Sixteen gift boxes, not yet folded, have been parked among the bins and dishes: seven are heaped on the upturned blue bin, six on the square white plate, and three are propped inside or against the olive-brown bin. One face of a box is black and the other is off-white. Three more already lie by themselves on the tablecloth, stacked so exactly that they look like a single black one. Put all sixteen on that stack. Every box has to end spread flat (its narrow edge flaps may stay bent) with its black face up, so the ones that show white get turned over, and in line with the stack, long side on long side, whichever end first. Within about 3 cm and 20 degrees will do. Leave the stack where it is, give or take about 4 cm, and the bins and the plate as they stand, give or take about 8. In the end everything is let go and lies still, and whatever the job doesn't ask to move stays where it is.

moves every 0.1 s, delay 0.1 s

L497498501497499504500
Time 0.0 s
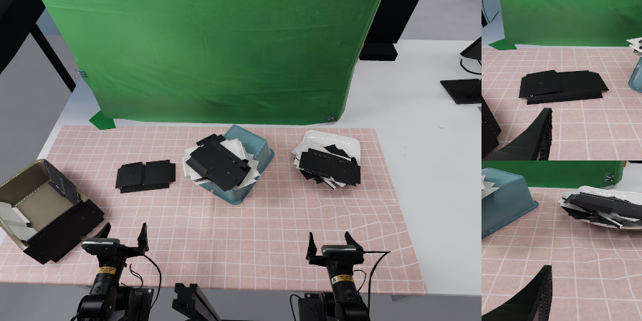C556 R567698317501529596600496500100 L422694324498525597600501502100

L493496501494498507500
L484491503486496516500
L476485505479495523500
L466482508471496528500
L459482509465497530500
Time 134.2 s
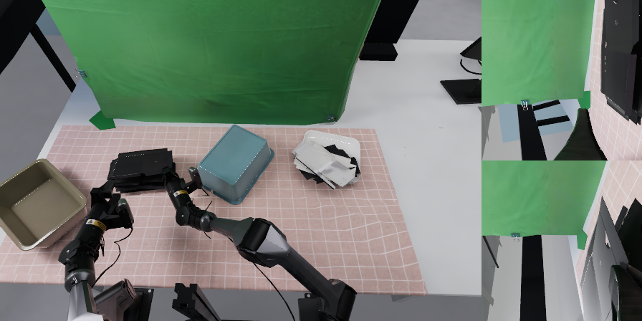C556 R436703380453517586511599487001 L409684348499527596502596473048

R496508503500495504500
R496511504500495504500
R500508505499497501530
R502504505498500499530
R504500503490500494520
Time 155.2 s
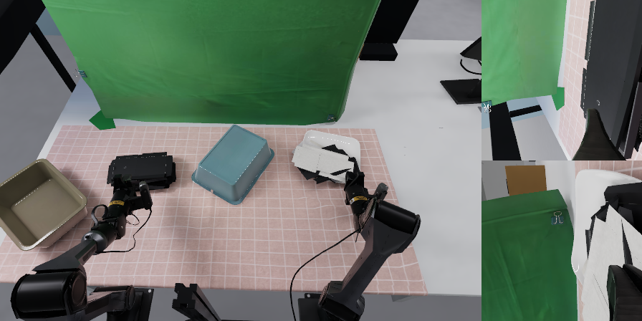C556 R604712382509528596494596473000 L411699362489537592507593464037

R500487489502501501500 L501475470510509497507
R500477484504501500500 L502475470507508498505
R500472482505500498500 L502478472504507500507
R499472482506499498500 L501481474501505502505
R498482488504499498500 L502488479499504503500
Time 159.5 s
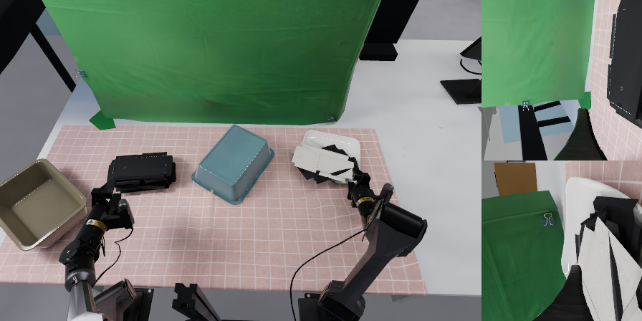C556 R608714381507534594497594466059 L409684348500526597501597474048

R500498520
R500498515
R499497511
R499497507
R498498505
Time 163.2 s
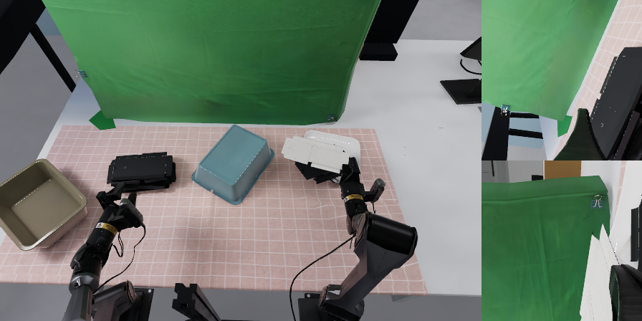C556 R592694378510515598503599485000 L422685348511519598542588478048

R441482484500501494500 L557494504496508437500
R440486484499499496500 L559496504490508437500
R438489483497498498500 L561496504486507438500
R437492483496496500500 L562497504482505439500
R436494483494495502500 L563496506479502441500
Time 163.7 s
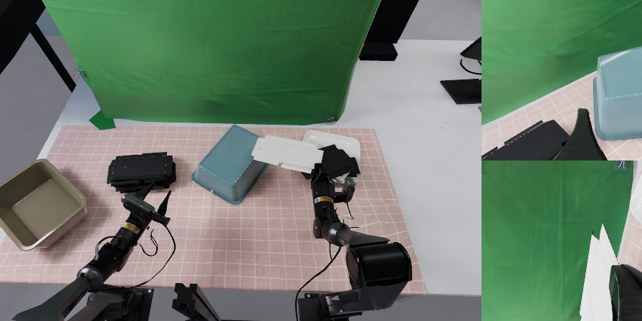C556 R562684371508511599510599488000 L452684348537513592591513461048

R435498483492494504500 L564493507477497442500
R433499485490494505500 L565492508475494444500
R436502486489494506500 L564494508474488445500
R439504486488495506500 L563493507474484446500
R453505489489496505500 L560495506474479448500
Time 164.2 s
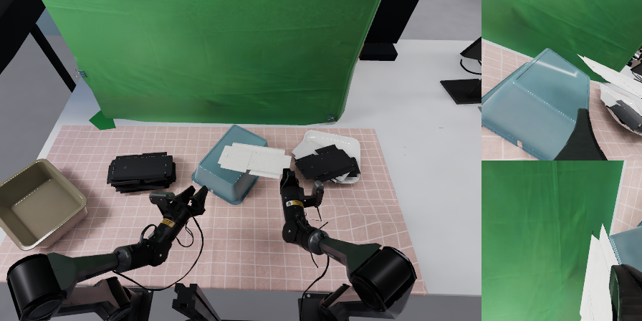C556 R536683365499522598504598478000 L480683349541520589573434481048

R464505492491497503500 L556497506473475450500
R478507496494497501500 L550497505476475454500
R487506498496498500500 L544499504478475458500
R491505500497498499500 L531499503484480469500
R491505500497498499500 L521499502489485478500
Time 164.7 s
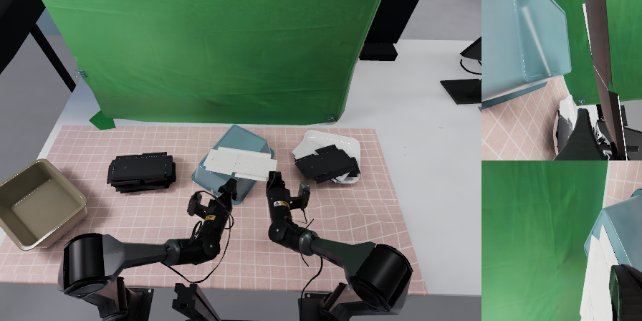C556 R529683364498527596502596473000 L500683351526533591517406529048

R491504500498497500500 L510499501495492489500
R491505500498497500500 L505498501499496495500
R493503500 L502497501
R495501500 L502496501
R497500500 L502496501
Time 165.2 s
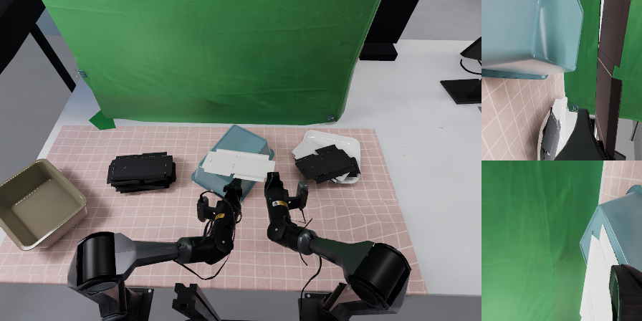C556 R527684364496529596502596471000 L502683351523536590506407536048

L503496501
L503497501
L502498501
hold
hold
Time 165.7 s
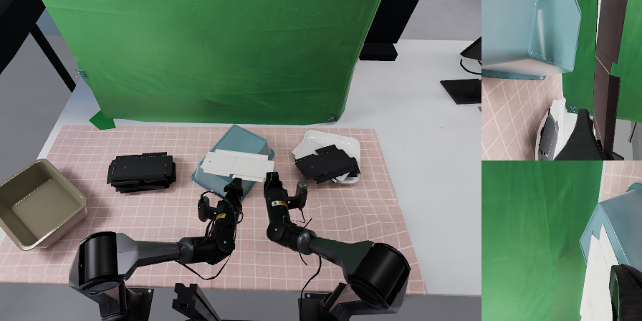C556 R527684364495529596503596471000 L502683352522535591505406535048

hold
hold
hold
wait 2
L502500504
L504500509
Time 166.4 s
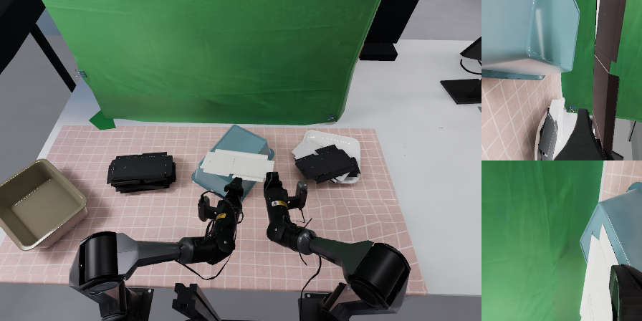C556 R527684364495529596502596471000 L503683352522535591505406534048

L507501519500499499500
L509503527
L509506530500500499500
L508509530
L506508524
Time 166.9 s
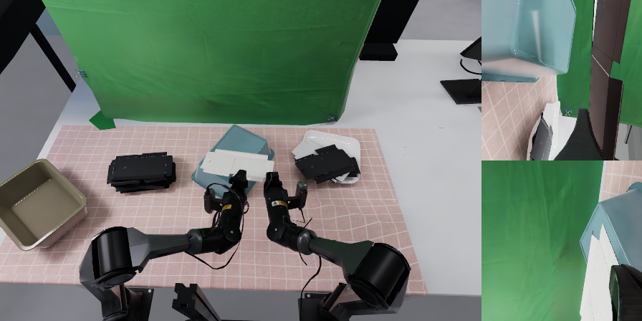C556 R527684364495529596502596471000 L506684361521533592504406533048

L505507519
L503504511499501500476
L502503505499501499476
L501502502499501499488
L500502502
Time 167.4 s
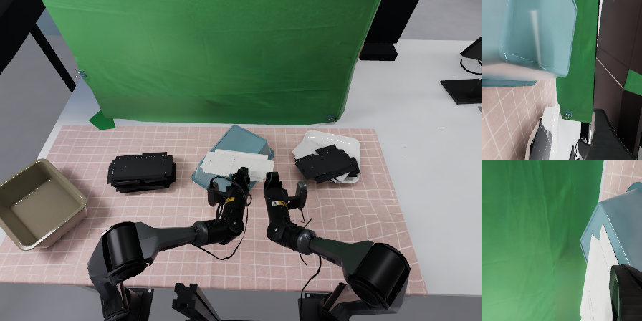C556 R527684364495529596502596471000 L508685365522533592503406533025

L500502502
L500502502
L499502501499500500475
L499501500499500500475
L499501500500500500489
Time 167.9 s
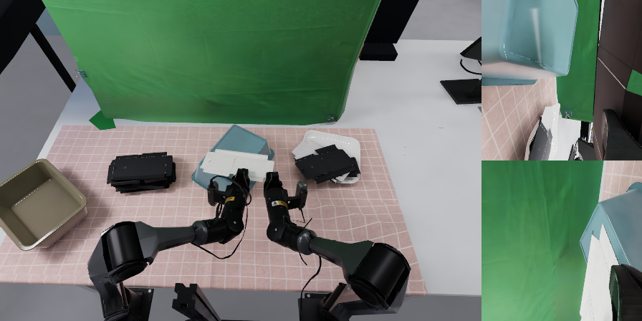C556 R527684364495529596502596471000 L508685366522533592503406533001

hold
hold
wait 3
R500500500500500499540
R500500500500500499540
R500500500500500500528
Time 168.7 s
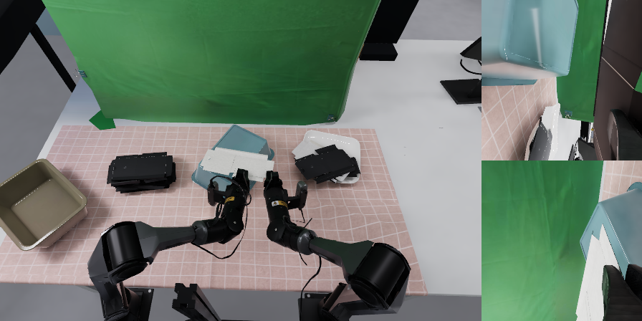C556 R527684364495529596502596471021 L508685366522533592503406533000

R500500500500500500509
hold
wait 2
R500498495
R501497490
R508499485500503500500 L494497501502502506500
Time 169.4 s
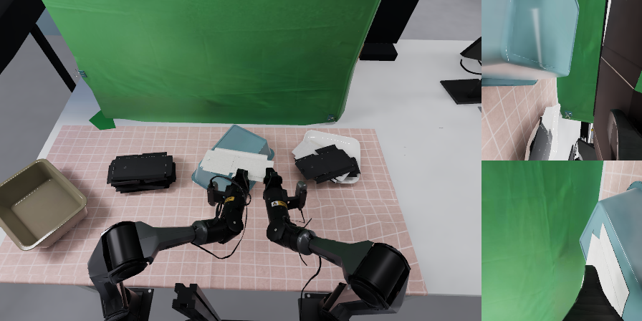C556 R526684363494529595503596471039 L508686366522533592503406534000

R517502483500506499500 L488495501504503512500
R531514491499511498506 L471490504509507526500
R541523500499515498506 L457484506514509536500
R549533510499518498508 L445480508517510547500
R554540517499520499505 L439478508519511553500
